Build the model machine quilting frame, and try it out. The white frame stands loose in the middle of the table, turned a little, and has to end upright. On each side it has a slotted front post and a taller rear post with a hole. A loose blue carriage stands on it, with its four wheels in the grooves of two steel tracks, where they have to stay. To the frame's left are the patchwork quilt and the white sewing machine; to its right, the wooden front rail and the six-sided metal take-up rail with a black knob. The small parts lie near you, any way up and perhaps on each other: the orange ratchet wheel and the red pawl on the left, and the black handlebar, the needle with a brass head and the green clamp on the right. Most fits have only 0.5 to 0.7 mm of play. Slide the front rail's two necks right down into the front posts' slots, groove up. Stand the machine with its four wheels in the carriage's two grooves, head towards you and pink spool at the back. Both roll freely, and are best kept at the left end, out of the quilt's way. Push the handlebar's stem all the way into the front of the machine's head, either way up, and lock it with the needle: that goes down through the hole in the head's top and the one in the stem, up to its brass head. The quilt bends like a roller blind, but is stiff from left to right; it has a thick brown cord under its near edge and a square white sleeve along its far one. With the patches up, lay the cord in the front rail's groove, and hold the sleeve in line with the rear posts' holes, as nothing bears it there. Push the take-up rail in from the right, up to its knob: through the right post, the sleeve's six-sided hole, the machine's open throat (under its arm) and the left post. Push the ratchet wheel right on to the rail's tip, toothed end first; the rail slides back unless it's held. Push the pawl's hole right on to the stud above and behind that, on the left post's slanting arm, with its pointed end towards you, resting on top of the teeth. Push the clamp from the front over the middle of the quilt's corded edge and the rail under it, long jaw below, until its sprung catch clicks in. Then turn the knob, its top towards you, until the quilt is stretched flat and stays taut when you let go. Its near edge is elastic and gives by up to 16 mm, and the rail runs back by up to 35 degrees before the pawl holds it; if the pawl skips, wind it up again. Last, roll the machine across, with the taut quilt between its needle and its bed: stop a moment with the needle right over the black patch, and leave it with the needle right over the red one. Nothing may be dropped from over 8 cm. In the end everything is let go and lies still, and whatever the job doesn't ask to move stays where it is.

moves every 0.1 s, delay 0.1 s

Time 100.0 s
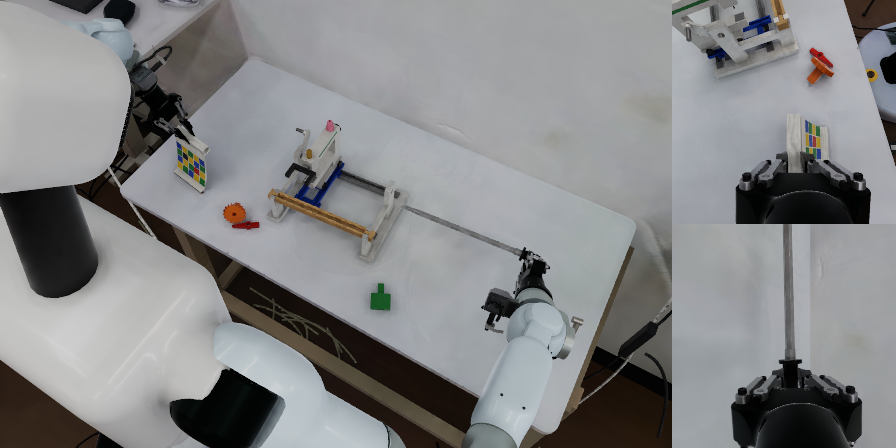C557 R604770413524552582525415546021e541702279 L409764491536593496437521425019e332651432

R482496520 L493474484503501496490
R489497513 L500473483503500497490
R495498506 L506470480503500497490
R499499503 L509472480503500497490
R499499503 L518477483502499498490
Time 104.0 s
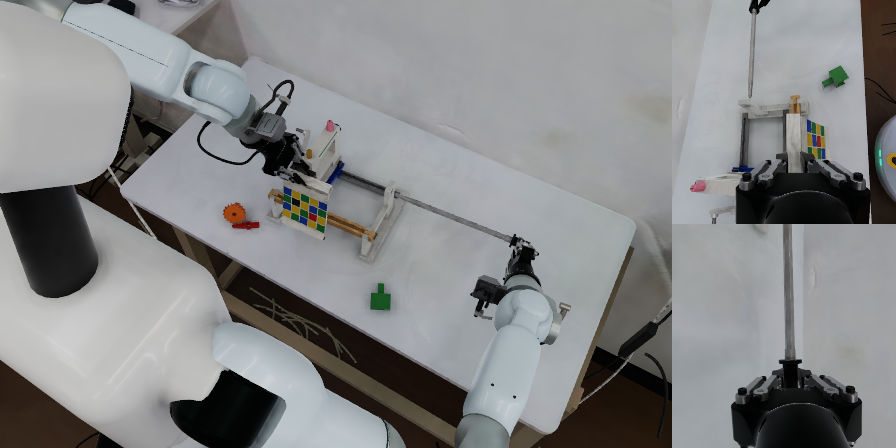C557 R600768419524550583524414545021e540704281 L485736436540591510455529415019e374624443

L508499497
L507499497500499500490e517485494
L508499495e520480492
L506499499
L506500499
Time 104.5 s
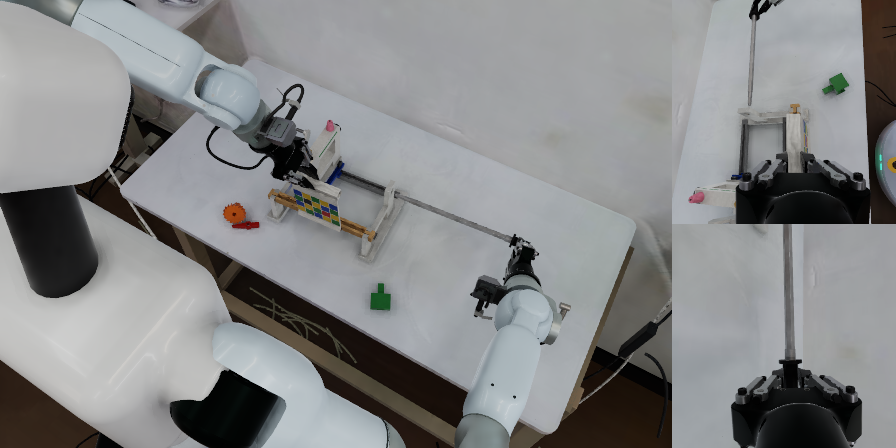C557 R600768419524550583524414545021e540704281 L489735433540591510456529415019e383617440

L504500498e516484492
L502500498e513485492
L499499503
hold
hold
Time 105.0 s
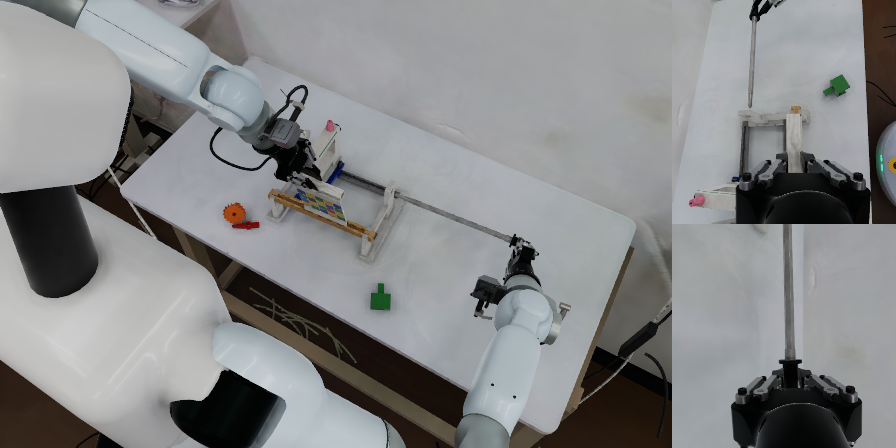C557 R600768419524550583524414545021e540704281 L490735433540591510456529415019e386614439

hold
hold
hold
hold
hold
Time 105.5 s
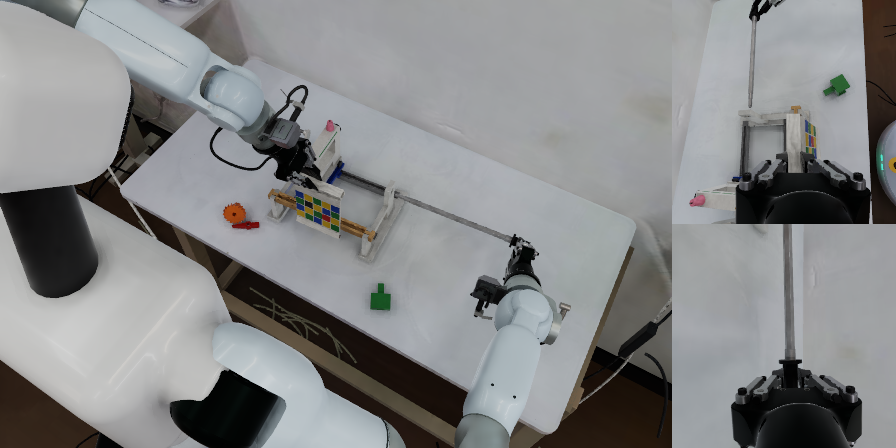C557 R600768419524550583524414545021e540704281 L490735433540591511456529415019e386614439

hold
hold
hold
hold
hold
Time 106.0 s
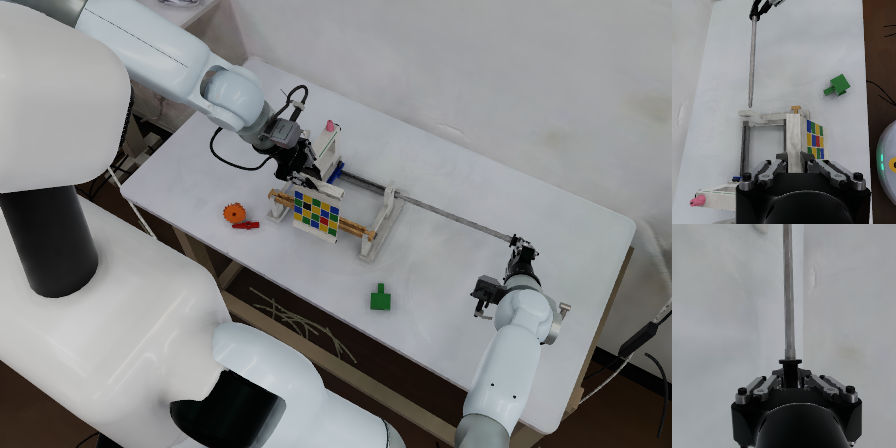C557 R600768419524550583524414545021e540704281 L490735433540591511456529415019e386614439

hold
hold
hold
hold
hold
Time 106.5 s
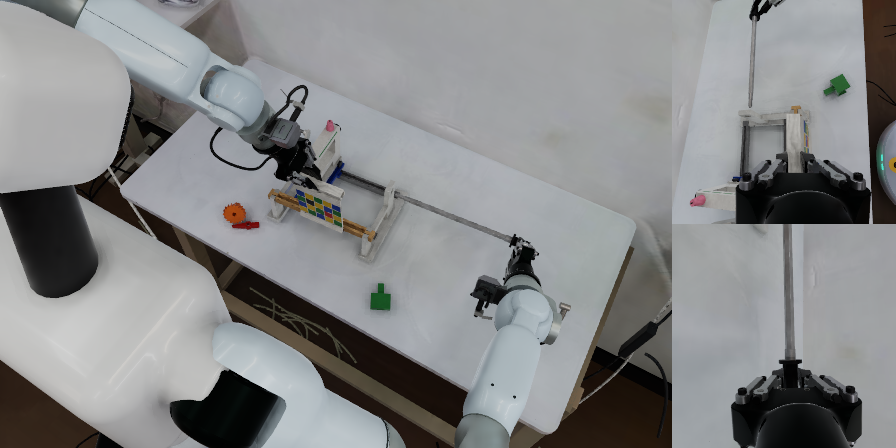C557 R600768419524550583524414545021e540704281 L490735433540591511456529415019e386614439

hold
hold
hold
hold
hold
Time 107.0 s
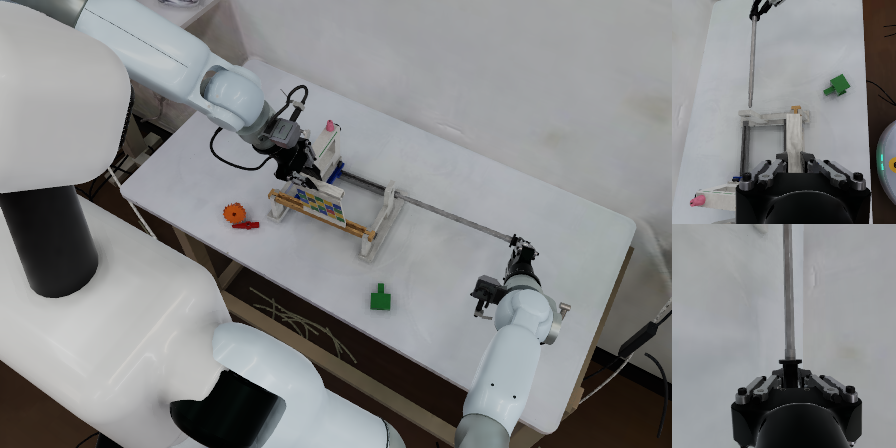C557 R600768419524550583524414545021e540704281 L490735433540591511456529415019e386614439

hold
hold
hold
hold
hold
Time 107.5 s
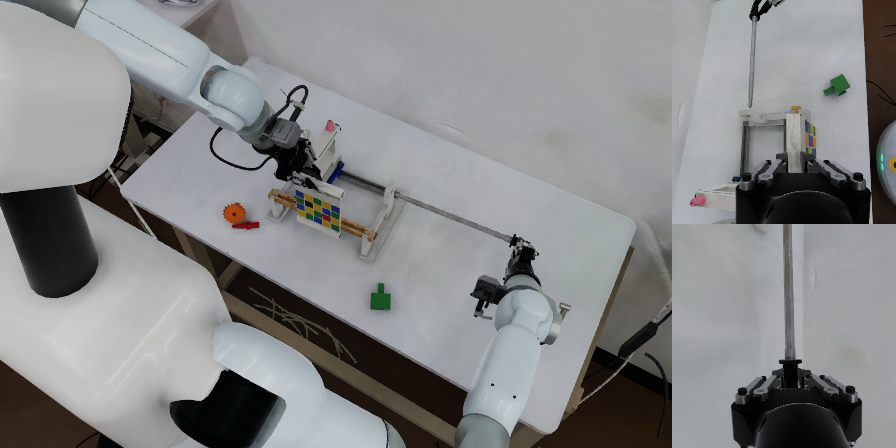C557 R600768419524550583524414545021e540704281 L490735433540591511456529415019e386614439

hold
hold
L502513504
L505525507
L507523515e522502498
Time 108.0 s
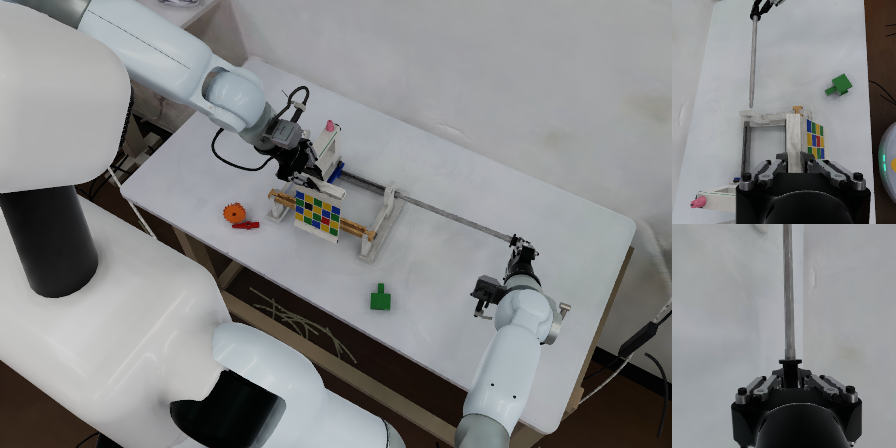C557 R600768419524550583524414545021e540704281 L491739434541591511456530415019e389614439

L511511522e522494494
L514501531
L514500530
L513504526
L512506525
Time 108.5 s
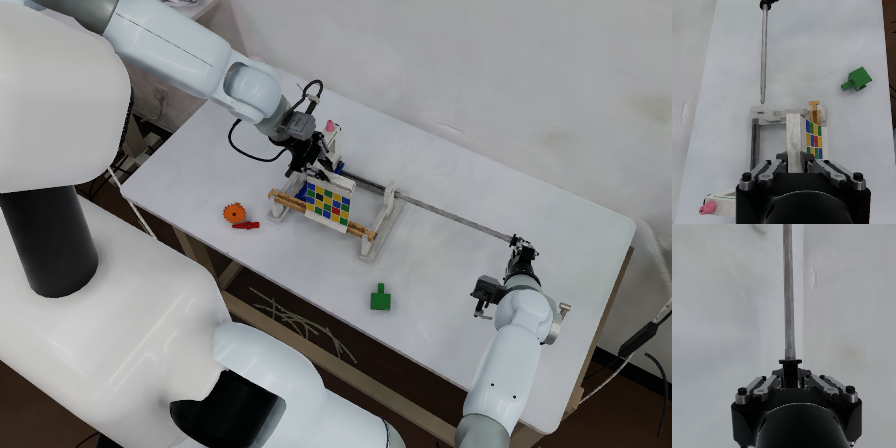C557 R600768419524550583524414545021e540704281 L497742446540591511456529415019e396616438

L512509525
L512510525
L511513523
L511515523
L510518521
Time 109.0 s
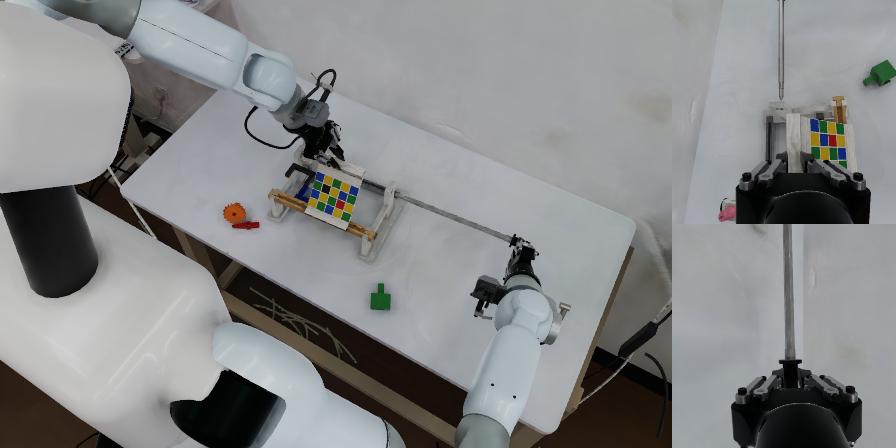C557 R600768419524550583524414545021e540704281 L503747457540591510456529415019e402622439

L509520520
L508525517
L507528515e507531506
L504521509e501526506
L502517505
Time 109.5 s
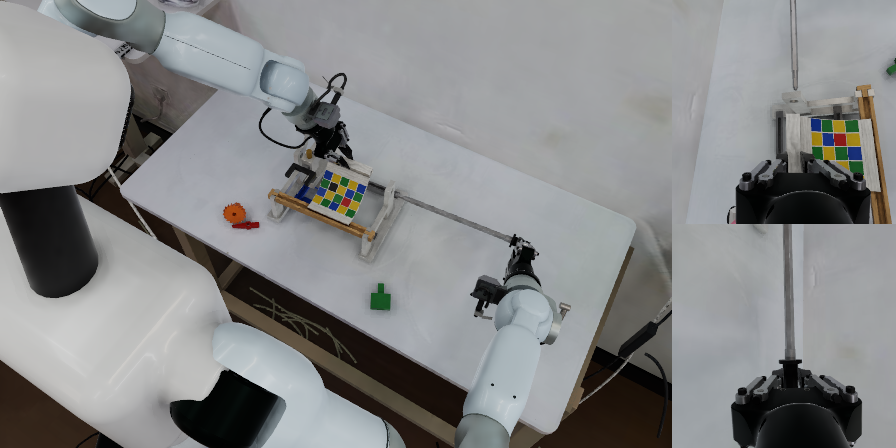C557 R600768419524550583524414545021e540704281 L506758464540591511455530416019e407631441

L503515505
L502517503
L502513502e499517503
L501511501e497516504
L501509500
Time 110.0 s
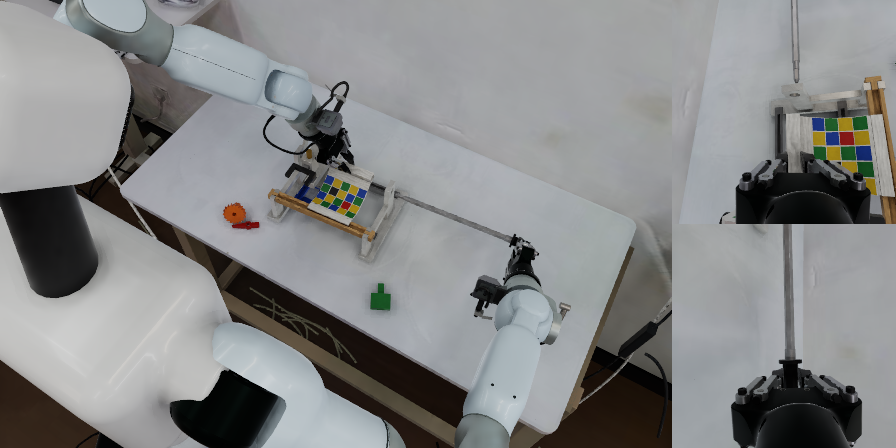C557 R600768419524550583524414545021e540704281 L508764466540591511455530416019e408638442

L500509500
L500508501
L500508500
L501509499
L501506499e496511502
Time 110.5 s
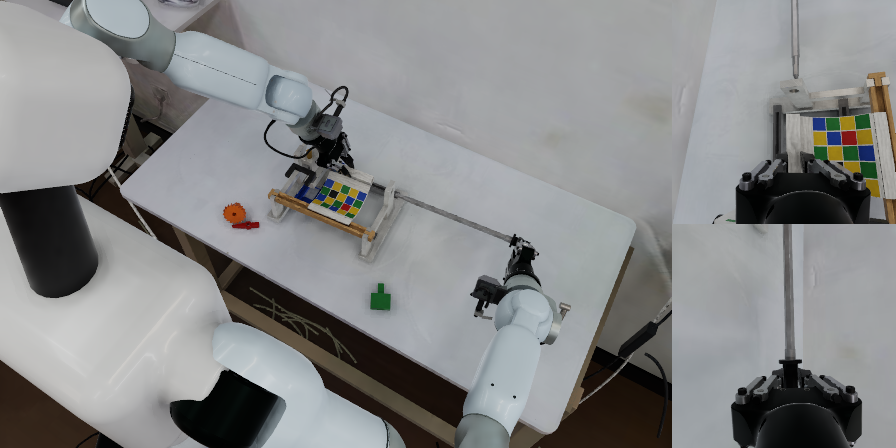C557 R600768419524550583524414545021e540704281 L508768466540591511456530415019e408642442

L500503499e495509502
hold
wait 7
R499499502 L499501500
R498498505
R495498506
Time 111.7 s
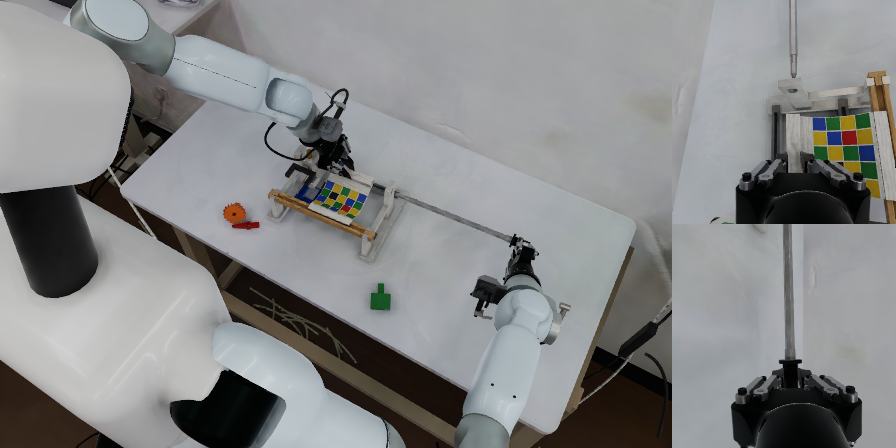C557 R600768419524550583524414545021e540704282 L507769466540591511456529415019e407644443

R493498506
R493499504
R493500504
R492500504
R492501503
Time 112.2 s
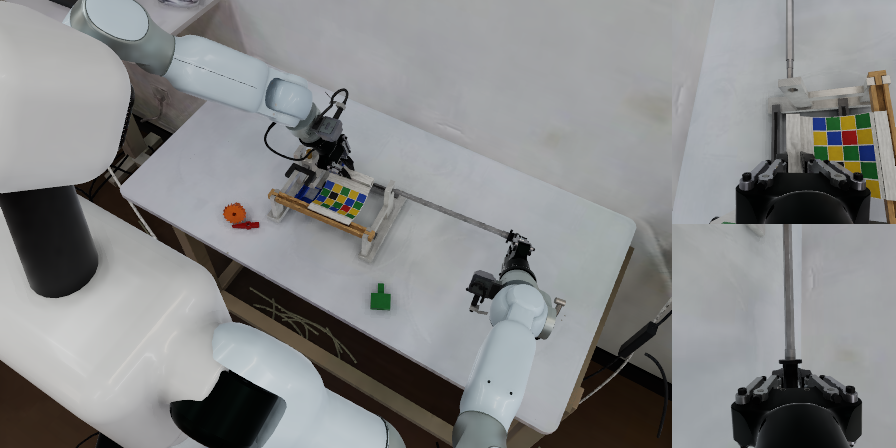C557 R597767422524550583524414544021e540704282 L507769466540591511456530415019e406644443

R492501503
R492501503 Le496505501
R491501504 Le496505502
R490501504
R491501503
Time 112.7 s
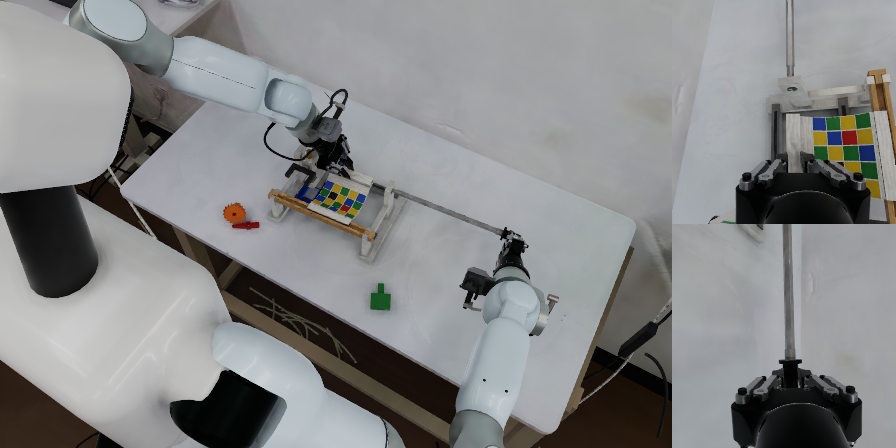C557 R595767423524550583524414544021e540705282 L507769466540591511456529415019e406645443

R492501503
R492502503
R492502503
R492501503
R491501503
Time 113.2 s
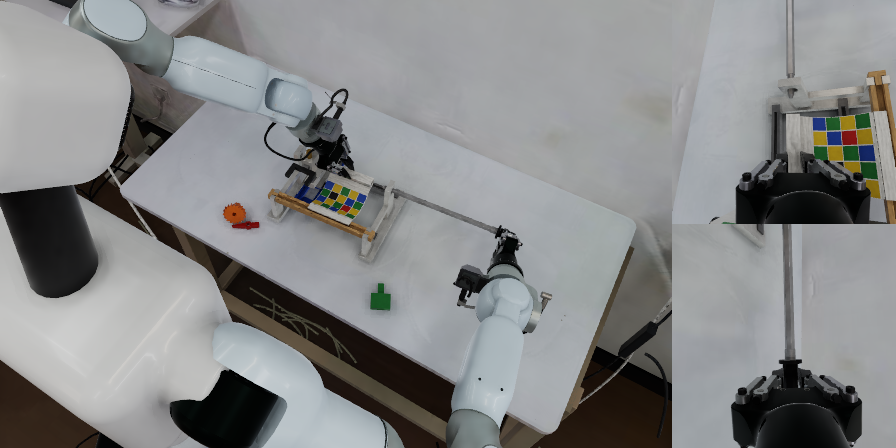C557 R592767424524550583524414544021e539706283 L507769466540591511456530415019e406645443

R491501503
R492501503
R492501503
R492501503
R492501503
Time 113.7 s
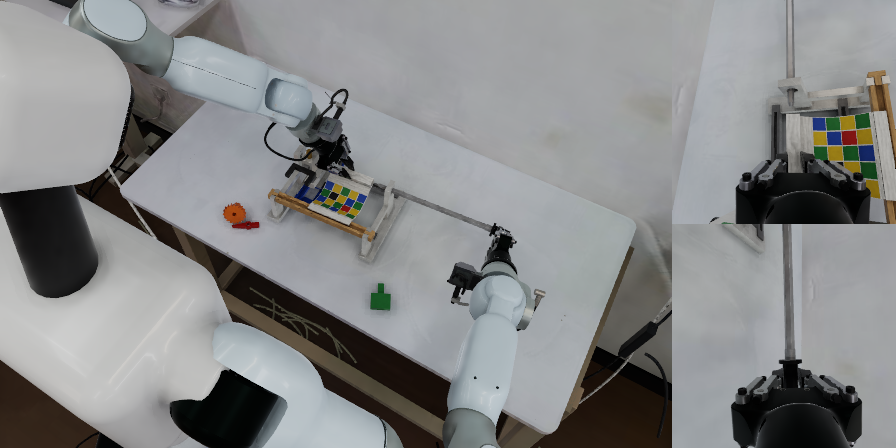C557 R590768426525550583524414545021e539706283 L507769466540591511456530415019e406645443

R490501504
R490501504
R491501503
R492500503
R491501504
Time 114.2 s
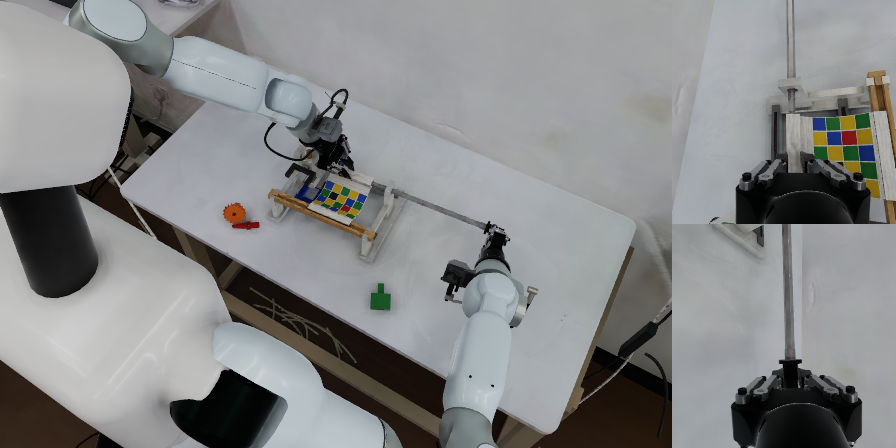C557 R586768427524550583524414545021e538707283 L507769466540591511456530415019e406645443

R492501503
R492501503
R492501503
R492501503
R491500503
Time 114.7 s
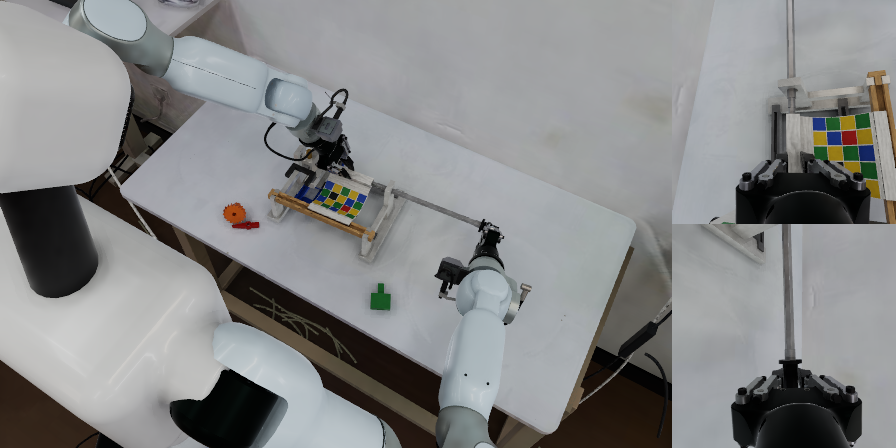C557 R583768429524550583524414544021e538708284 L507769466540591511456530415019e406645443

R491501503
R491501503
R492501503
R492501503
R492501503
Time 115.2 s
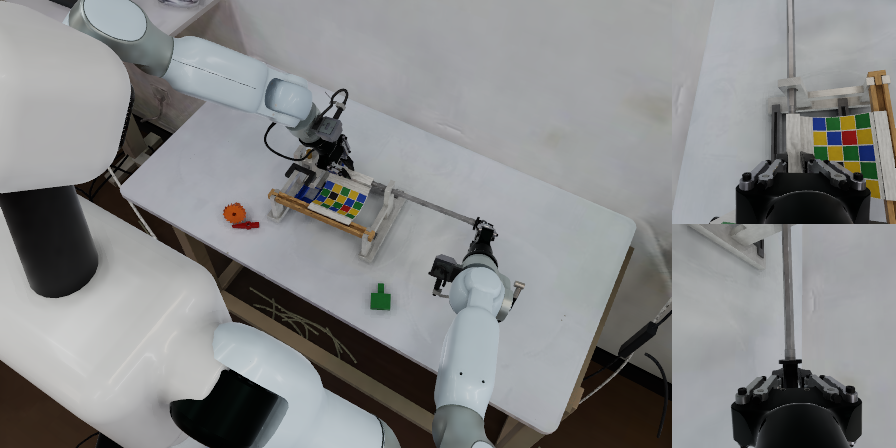C557 R581768430525550583524414544021e537709284 L507769466540591511456530415019e406645443

R490501504
R490501504
R492501503
R492500503
R491500503
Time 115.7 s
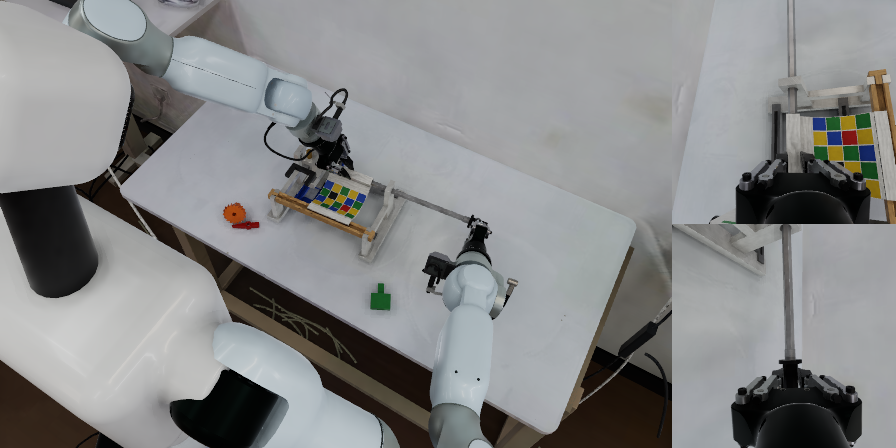C557 R578768431524550583524414545021e537709285 L507769466540591511456530415019e405645443

R492501503
R490501504
R488501505
R490500504 Le498504501
R492500503 Le498504501
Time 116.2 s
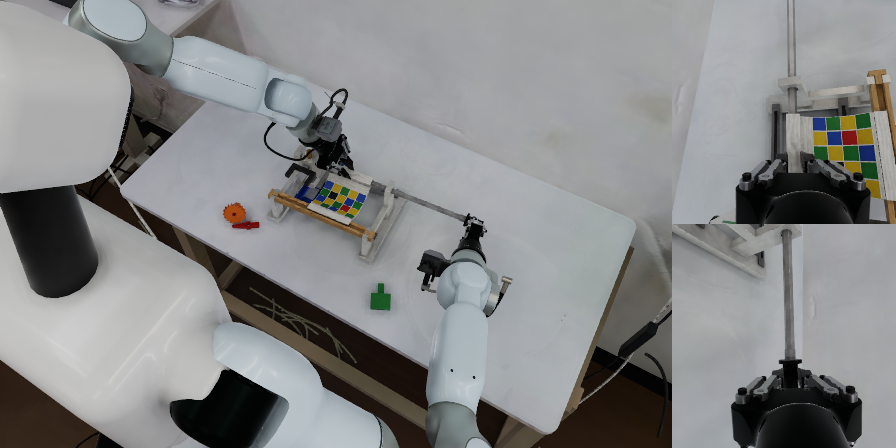C557 R576768432525550583524414545021e536710285 L507769467540591511456530416019e405646443

R493500503
R493500503
R493500503
R494500502
R494499502
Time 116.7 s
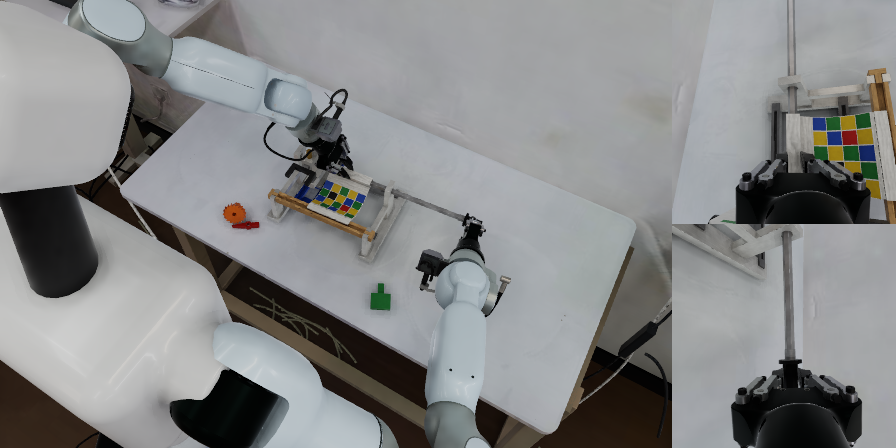C557 R576768433525550583524414545021e536710285 L507769466540591511456529415019e405646443

R495499502
R496500502
R498500500 L502499499
R500500499 L502499499
L502499499
L502499499
L502499499
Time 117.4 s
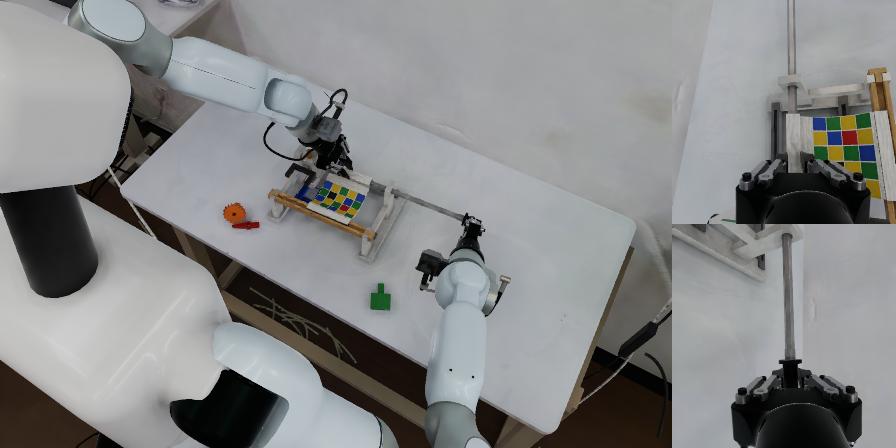C557 R575768433524550583524414545021e536710286 L507769467540591511456529415019e405646444

L502499499
L502499499
L502499499
L502499499
L502499499
R499500500 L502499499
R498500501 L502499499
R498500501497500502490 L502498500
R497501501494500504490 L502497500
R498498502496499503490 L502498499
R498497502 L501499498
R497499501504499499490 L502500499
R497499501507500497490 L503500499
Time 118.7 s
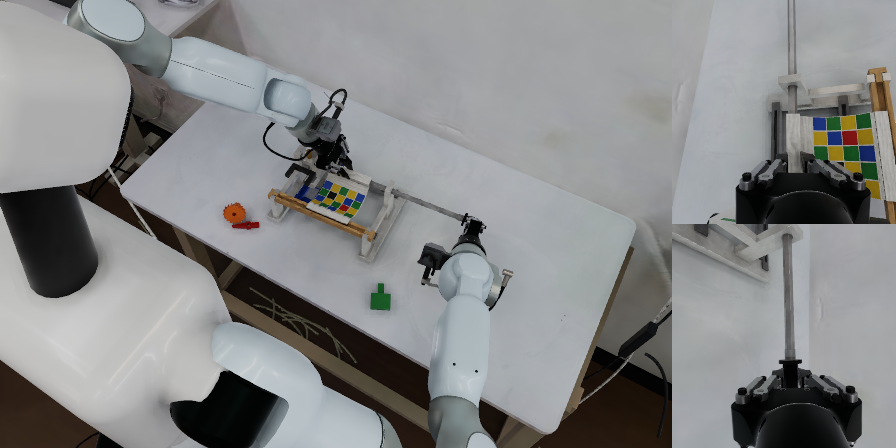C557 R575767433523553581526416548021e537710286 L506769467540591511456530415019e405646444

R497501500508500496490 L503499499
R498502499508500496490 L502499499
R501503498505500498490 L500498499
R503503497 L499498499
R506501498496501501490 L500498501
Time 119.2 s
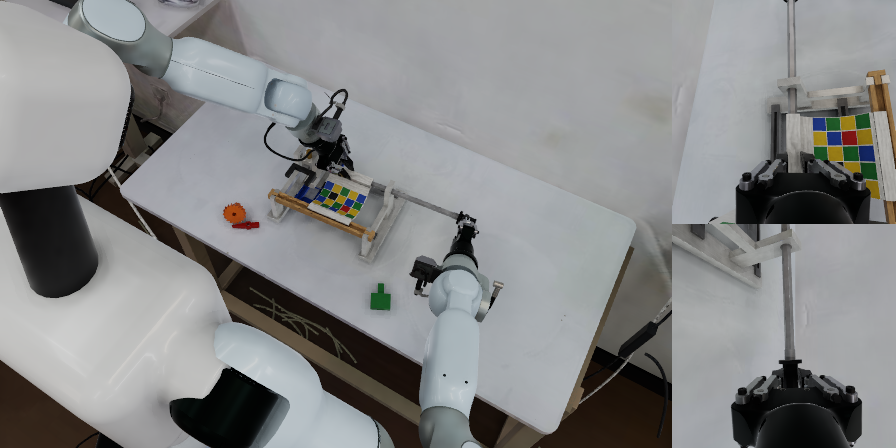C557 R572768434524543587521410539021e535712285 L507769466540591511456530415019e405646444

R505501498492501503490 L500499502
R506498499495501502490
R506497499 L500500501
R505499498
R505499498
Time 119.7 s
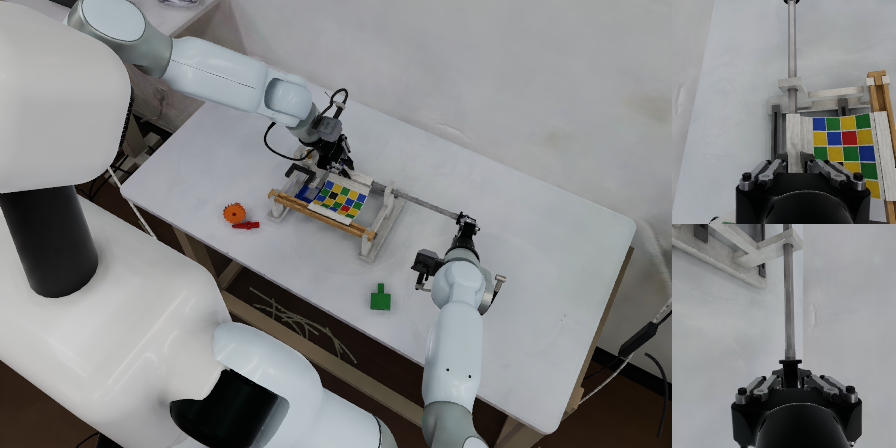C557 R572768434523549584524414544021e535711286 L508769466540591511456530415019e405646444

R505499498
R505499498
R505499498
R504499498
R504499499
R504499499
R493499505500501499507 L499500500500499501507
R482499510
R471500516
R461500519
R456500521501497502500
R460500520501497501500
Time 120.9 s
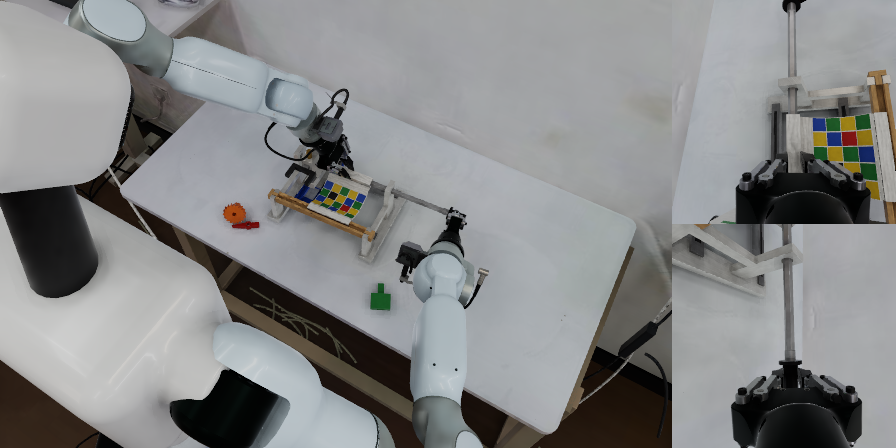C557 R564768438526549583524413544021e533714289 L507769466540591511456529415019e405646443

R462500520
R463500519
R473500513
R476500511
R479500510
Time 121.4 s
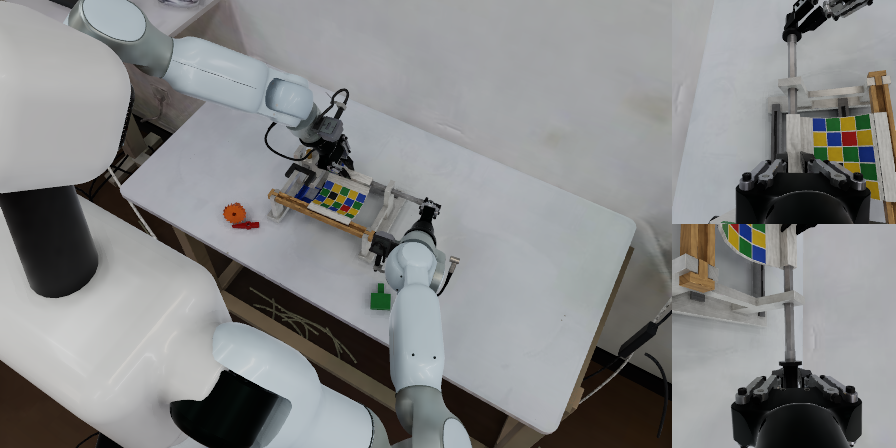C557 R553768444525549584523413544021e530718293 L507769466540591511456529415019e405646443

R477500511
R480500510
R486500507
R488500506
R488500505
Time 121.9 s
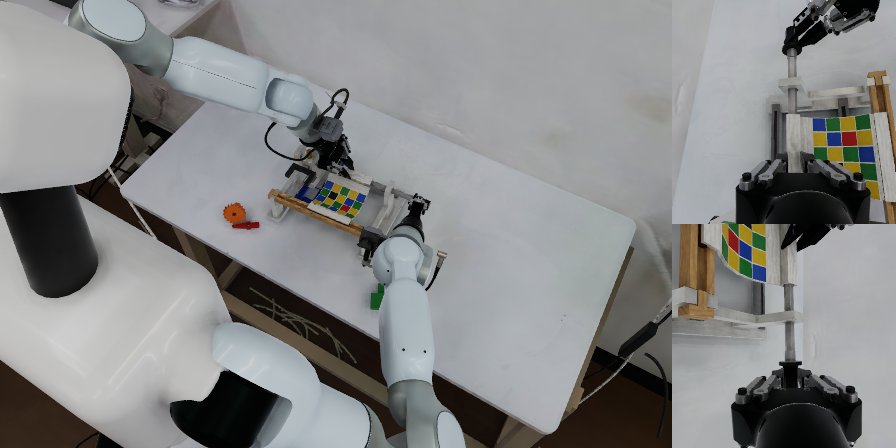C557 R548768447525549584524413544021e529719296 L507769466540591511456529415019e405646443

R488500505
R488500505
R489500505
R488500505
R487500506
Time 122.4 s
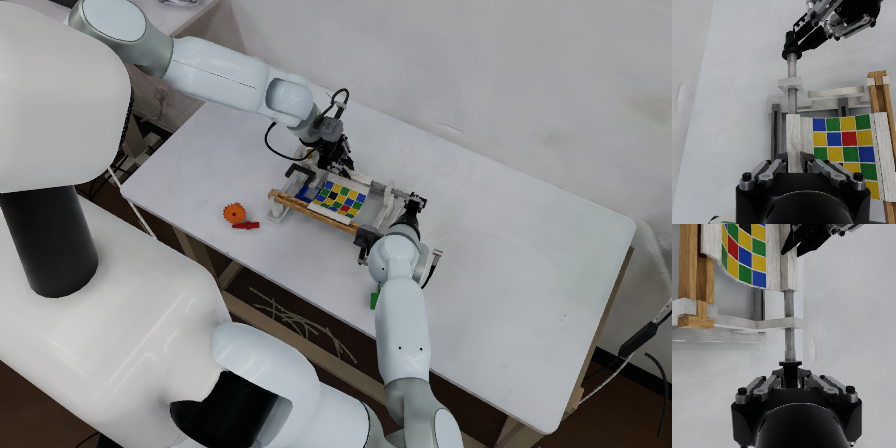C557 R545768448525549584523413544021e528720297 L507769466540591511456529415019e405646443

R489500505
R491500503
R493500502
R494500502
R494500502
R494500502
R494500502
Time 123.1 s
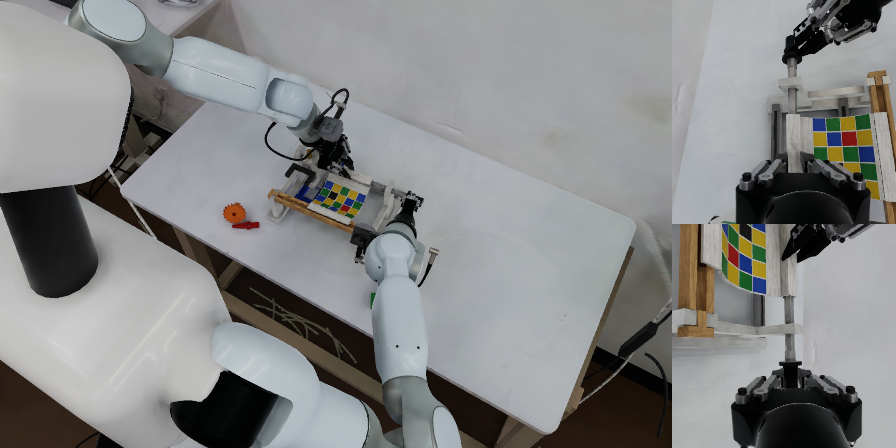C557 R543768449524549584523413544021e528720297 L507769466539591511456529415019e405646443

R496500501
R497500501
R493500503
R489500505
R489500506
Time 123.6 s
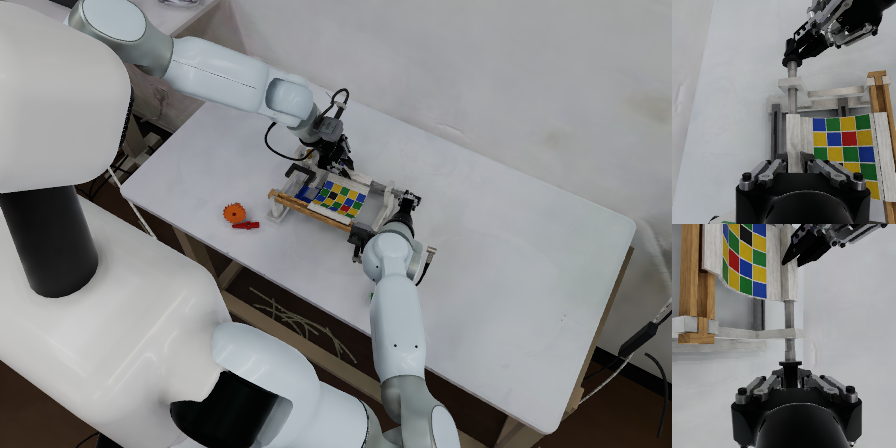C557 R541768450524549584523413544021e527721298 L507769466539591511456529415019e405646443

R490500505
R493499504
R495500503
R495500503
R495500503e492506502
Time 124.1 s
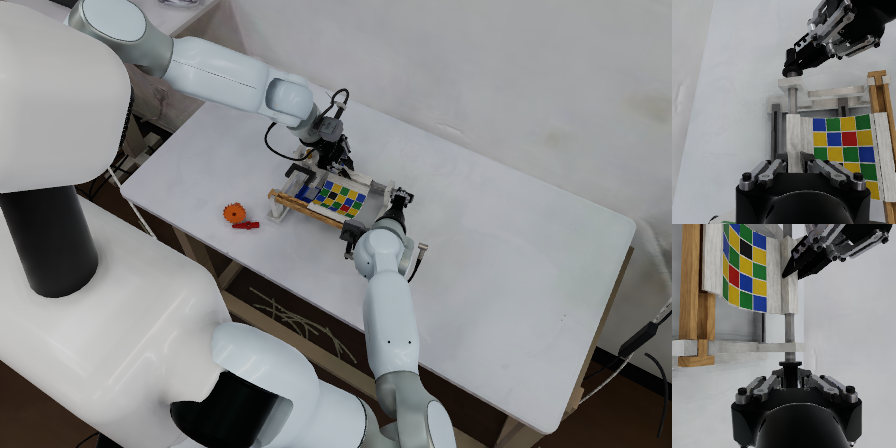C557 R538768452524549584523413544021e526722300 L507769466539591511456529415019e405646443

R493499503e490507503
R491499504
R490499505
R488499505
R488499505
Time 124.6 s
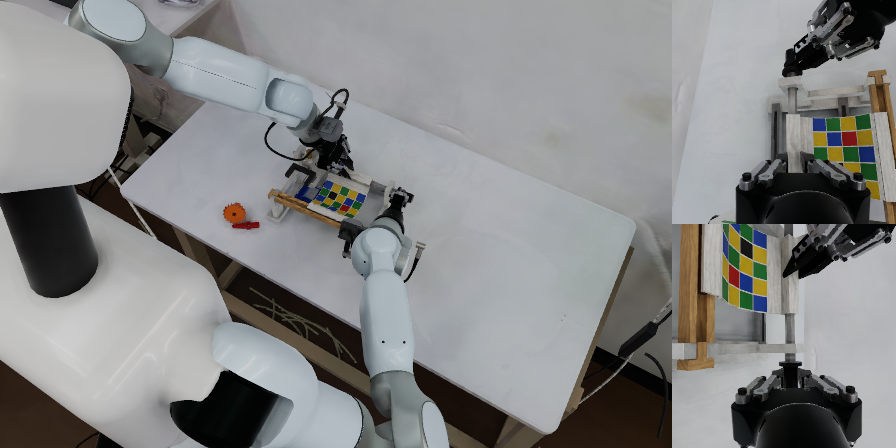C557 R537768452525549583523413544021e524724301 L507769466539591511456529415019e405646443

R492499503
R497499501
R498499501
R498499501
R498499501
R498499501
R498499501
R496499502
R495499502
R494499503
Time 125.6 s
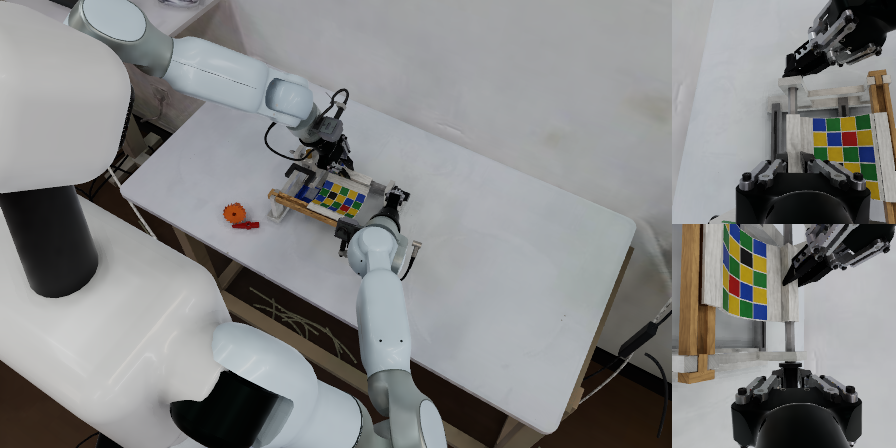C557 R536768453524549584523413544021e523724301 L507769466539591511456529415019e405646443

R493499503
R494499503
R497499502e495504501
R497499502e495504501
R497499502
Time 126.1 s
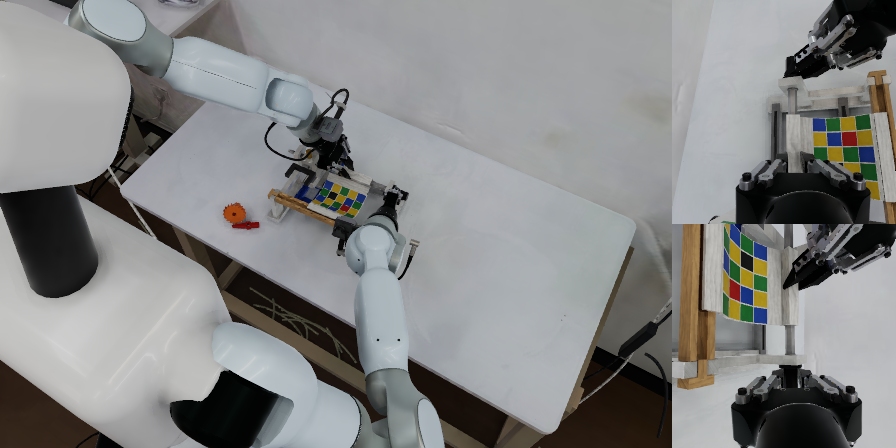C557 R535768454524549584523413544021e522725302 L507769466539591511456529415019e405646443

R497499502
R497499502
R500500500
hold
hold
hold
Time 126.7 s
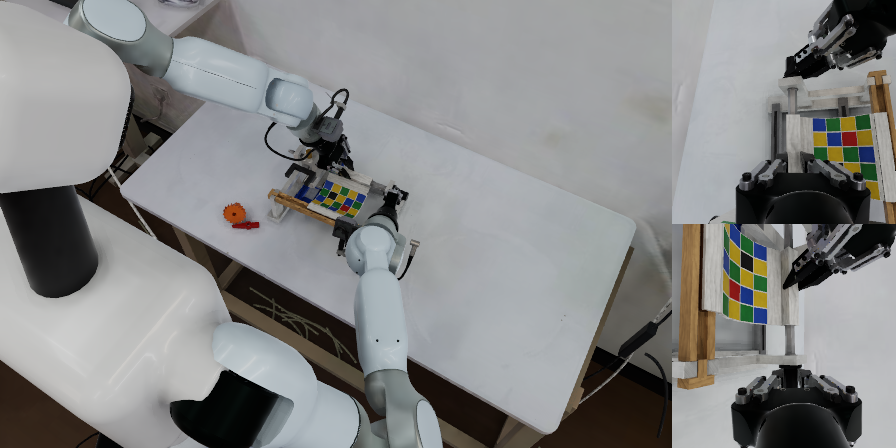C557 R535768454524549584523413544021e522725302 L507769466539591511456529415019e405646443

hold
L500500500500500500514
L500500500500500500512
L498501501500500500509
L497502501
L497502501
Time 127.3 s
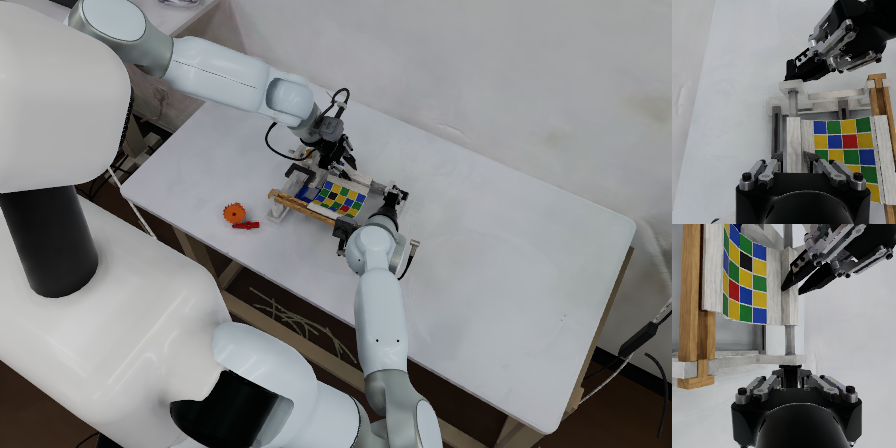C557 R535768454524549584523413544021e522725302 L508769466540591511456529415030e405646443

L497502502
L498502501
L498502501
hold
L494489499
L489477497
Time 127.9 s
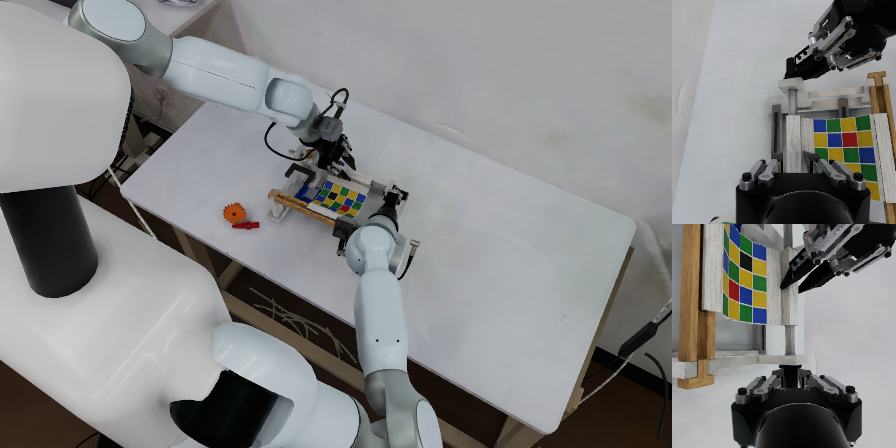C557 R535768454524549584523413544021e522725302 L506768466540591510456529415030e403645444

L489469498
L490469496
L495481496
L500492498
L501499498
